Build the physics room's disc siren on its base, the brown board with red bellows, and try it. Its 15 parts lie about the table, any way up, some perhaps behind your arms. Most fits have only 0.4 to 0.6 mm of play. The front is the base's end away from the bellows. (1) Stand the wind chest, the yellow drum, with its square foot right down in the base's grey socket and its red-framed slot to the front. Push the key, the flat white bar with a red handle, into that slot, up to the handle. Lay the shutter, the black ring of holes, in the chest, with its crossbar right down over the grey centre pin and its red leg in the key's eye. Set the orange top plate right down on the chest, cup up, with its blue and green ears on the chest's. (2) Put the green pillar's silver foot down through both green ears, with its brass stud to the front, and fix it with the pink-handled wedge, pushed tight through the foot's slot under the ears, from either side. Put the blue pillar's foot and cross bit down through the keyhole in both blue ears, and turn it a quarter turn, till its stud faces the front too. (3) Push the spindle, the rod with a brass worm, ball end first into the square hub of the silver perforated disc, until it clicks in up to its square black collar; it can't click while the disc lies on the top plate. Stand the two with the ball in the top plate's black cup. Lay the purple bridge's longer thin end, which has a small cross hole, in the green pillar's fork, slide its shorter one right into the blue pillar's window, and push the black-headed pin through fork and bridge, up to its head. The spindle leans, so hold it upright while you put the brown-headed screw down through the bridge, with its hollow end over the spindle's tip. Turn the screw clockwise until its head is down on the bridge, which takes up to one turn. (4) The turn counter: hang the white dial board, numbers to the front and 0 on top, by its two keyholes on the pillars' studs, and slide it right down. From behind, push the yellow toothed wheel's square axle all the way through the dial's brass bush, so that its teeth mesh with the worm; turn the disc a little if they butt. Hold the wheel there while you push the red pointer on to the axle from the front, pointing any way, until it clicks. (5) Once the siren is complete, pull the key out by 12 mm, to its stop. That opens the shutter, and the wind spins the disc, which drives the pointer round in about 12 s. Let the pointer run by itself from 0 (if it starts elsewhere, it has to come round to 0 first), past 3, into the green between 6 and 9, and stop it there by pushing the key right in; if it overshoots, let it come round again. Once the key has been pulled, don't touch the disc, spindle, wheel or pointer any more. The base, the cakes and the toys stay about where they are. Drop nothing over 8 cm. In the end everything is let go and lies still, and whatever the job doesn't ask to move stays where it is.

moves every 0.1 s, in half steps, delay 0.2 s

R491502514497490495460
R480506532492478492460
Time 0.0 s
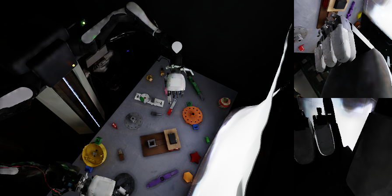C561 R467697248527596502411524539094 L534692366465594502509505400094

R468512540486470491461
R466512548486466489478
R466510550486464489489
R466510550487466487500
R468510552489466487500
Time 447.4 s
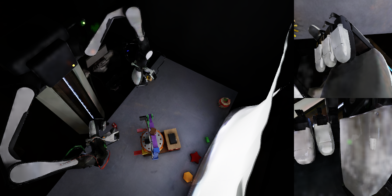C561 R449727328551570550570499429031 L503722412537579549441561447034

L504500501
L504500501
hold
L515512507
L525526516500500498500
L524532522
L512534521
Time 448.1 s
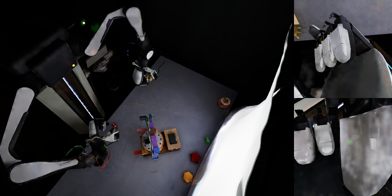C561 R449727328551570550570499429031 L506723414539578549442562448034

L501530513
L496526507
L495516503
L496508501
L496504501500500500464
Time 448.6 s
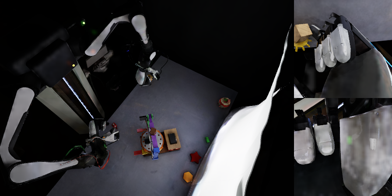C561 R449727328551570550570499429031 L508728416538578549442562448034

L498502500500500500464
L498502502500500500477
L498502500500500500488
L496502501500498502488
L498502500500500500488
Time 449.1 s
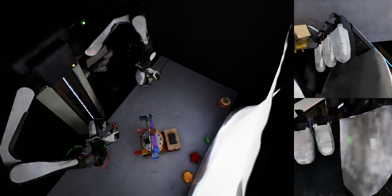C561 R449727328551570550570499429031 L509728417539578549442562448016

L498488502
L496476499
L500462500
L506452499
L510464502
L510478502
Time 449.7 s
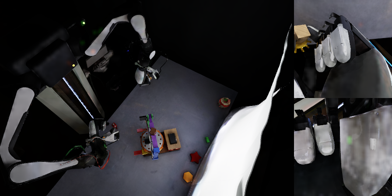C561 R449727328551570550570499429031 L507724417538578549441562448016

L506490499
L504494499
L502496498
L504496499
hold
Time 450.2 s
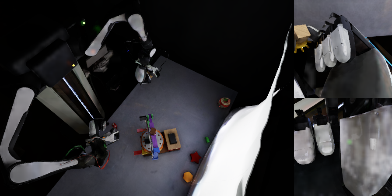C561 R449727328551570550570499429031 L508722417539578550442562448016

hold
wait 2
L511498486495494505490
L523494472490488508490
L541490448483484511490
L549486439481478512490
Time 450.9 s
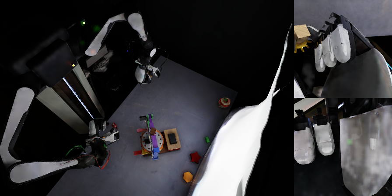C561 R449727328551570550570499429031 L508721415533581549442558443016

L538490449482488506490
L529490447484488509490
L520488439484482515490
L516490438483488511490
L520486439484490509490
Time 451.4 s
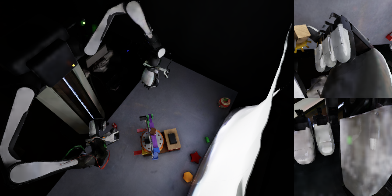C561 R449727328551570550570499429031 L516717401514589542449543426016

L511486435485486513490
L512486431483486512490
L512486429485488513490
L513484427486486515490
L514484421485488513490
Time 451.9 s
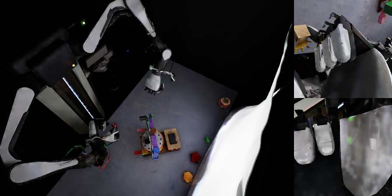C561 R449727328551570550570499429031 L519713387498594535457530415016

L516486420485488513490
L518486420486488515490
L521486417486486515490
L523486417488486516490
L524488415488488516490
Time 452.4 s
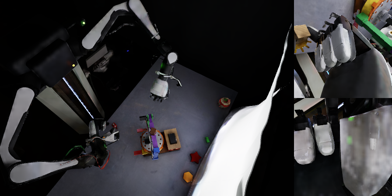C561 R449727328551570550570499429031 L523709372483595525466518408016

L526488416488488516490
L515496442493494511490
L513494442493494513490
L515488434494488517490
L522484421492486519490
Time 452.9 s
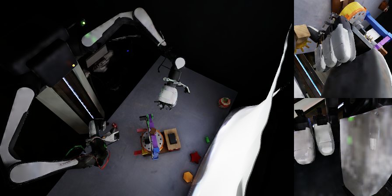C561 R449727328551570550570499429031 L528706358469594517474509404016

L519484416492486519490
L513484415491484521490
L508484420492486519490
L500482418492486519490
L495478417494484519490
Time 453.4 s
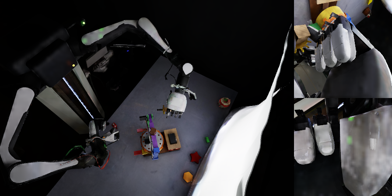C561 R449727328551570550570499429031 L533701341451587504491500400016

L493480424494486517490
L489480430494488517490
L486480435494488517490
L485480439495490513490
L488486454496492509490
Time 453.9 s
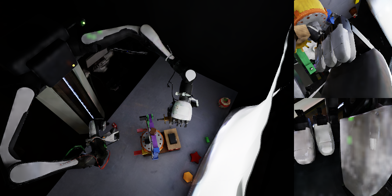C561 R449727328551570550570499429031 L532697326438578494505495400016

L488490464496494507490
L486492470498494508490
L487490475499496506490
L487490476499498506490
L488492481
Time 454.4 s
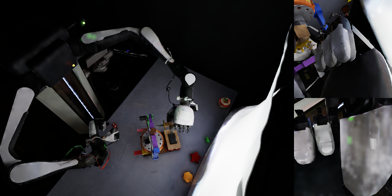C561 R449727328551570550570499429031 L531694320435575488511495401016

L487496485
L484498488
L481500492
L483498494498500502490
L489498495
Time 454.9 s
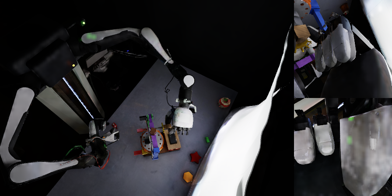C561 R449727328551570550570499429031 L527694317433574488511494401016

hold
hold
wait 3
L496500501
L489502502502500498490
L491500502
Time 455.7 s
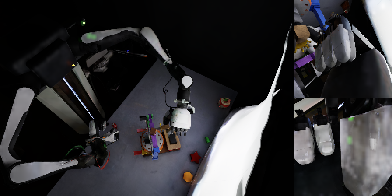C561 R449727328551570550570499429031 L526693317433573487512494401016

hold
hold
hold
hold
hold
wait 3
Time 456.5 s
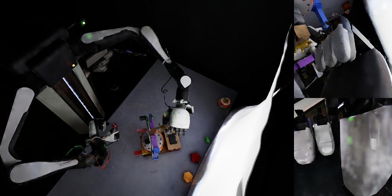C561 R449727328551570550570499429031 L525694317433574488512495401016

hold
L498500500502500502490
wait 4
L497500497
L497498497
L497498497
hold
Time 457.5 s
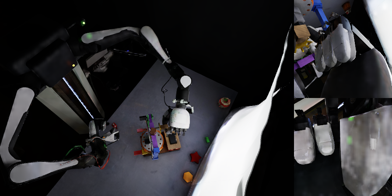C561 R449727328551570550570499429031 L525693317433573489512495401016

L496500499
L492500498
L492500498
L492500500
L494500501
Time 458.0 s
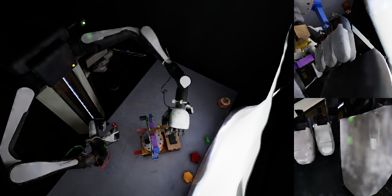C561 R449727328551570550570499429031 L524693316433573489511495401016

L494500501
L492500500
L490500500
L490500500
L492500500
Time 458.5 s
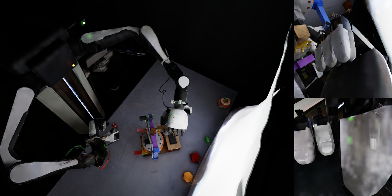C561 R449727328551570550570499429031 L522693316433574489511495401016

hold
hold
hold
hold
hold
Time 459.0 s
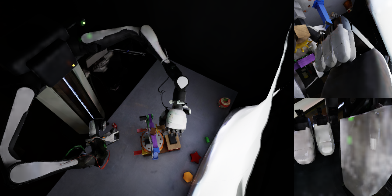C561 R449727328551570550570499429031 L521693316433573489511495401016

hold
L498500500492500500490
L494500499486500499490
L492498500484500500490
L492500500484500500490
L490500500484498500490
L490500500484498500490
L488498499485500501490
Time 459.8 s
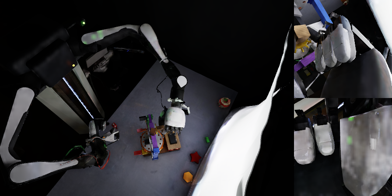C561 R449727328551570550570499429031 L520693315435573478511480403016

L487498501488500499490
L485500501492500500490
L484500500
L484500498
L486500497
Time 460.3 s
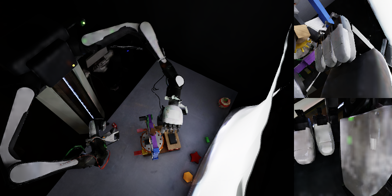C561 R449727328551570550570499429031 L517693315436571472511473404016

L486500497
L486500497
L486500497
L488500497
L492500498
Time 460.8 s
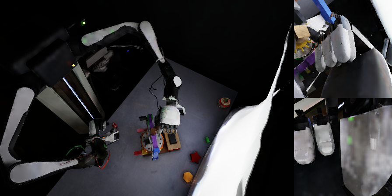C561 R449727328551570550570499429031 L515693315436571472511473404016

L496500499
hold
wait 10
R510514509
R519526517
R520530521
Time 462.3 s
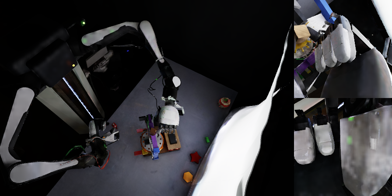C561 R450728329551570549570499429031 L514693315436572472511472404016

R517526522
R512520517
R509514512
R505508507
R501504504
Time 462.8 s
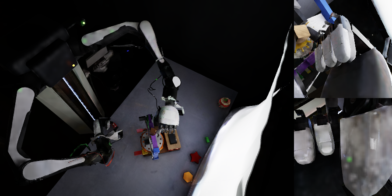C561 R453733332551570550570499429031 L514693315436572472511472404016

R500502502500500502467
R500502500500500502467
R500500500500500500479
R502500500500500500485
R500500500500500500485
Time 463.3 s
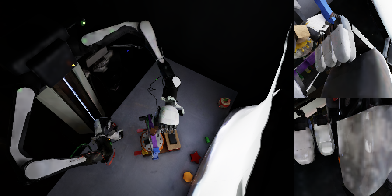C561 R453733332550571550570500429018 L514693315436572472511472404016

R500500500500500500485
R500486500
R500474500
R502460500
R500454500
R500468500
R498486498
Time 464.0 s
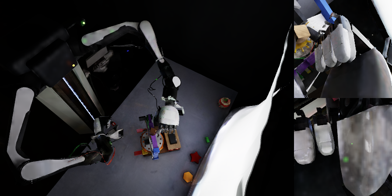C561 R454727333551571549570500429018 L514693315436572472511472404016

hold
hold
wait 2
R508492494494492488490
R519482488487484476490
R528474484486482470490
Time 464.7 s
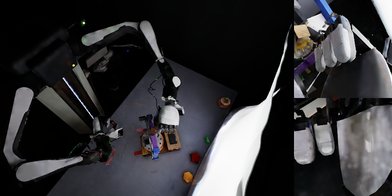C561 R454726331552570549573494432018 L514693315436572472511472404016

R530468486487482468490
R528472484487482468490
R528470486487482468490
R528472484486480470490
R528472486487480468490
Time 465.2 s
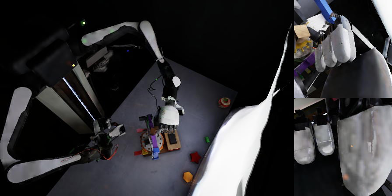C561 R461720327561561550578466447018 L514693315436572472511472404016

R528472486487482468490
R526472485486482470490
R528472484486480470490
R528472484487480468490
R528472484487482468490
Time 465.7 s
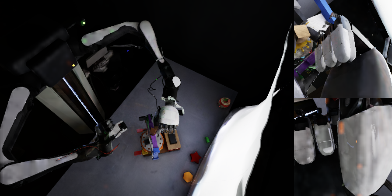C561 R467714324566552554574442465018 L514693315436572472511472404016

R526472485486482470490
R528472486487482468490
R528472486487480468490
R528472484487482468490
R528472484486482470490
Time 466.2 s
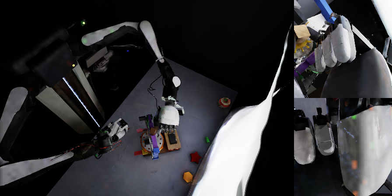C561 R473708320569541560560421486018 L514693315436572472511472404016

R526474483486482470490
R528474484485482468490
R528474484487482468490
R528472486487480468490
R528472484487482468490
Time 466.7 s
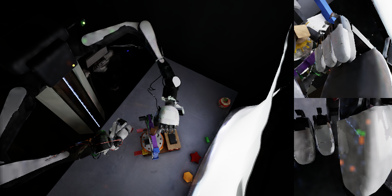C561 R480703316567531567537407506018 L514693315436572472511472404016

R529472482487482468490
R529472482487482468490
R529472482487482468490
R530474484486484470490
R530476484488486473490
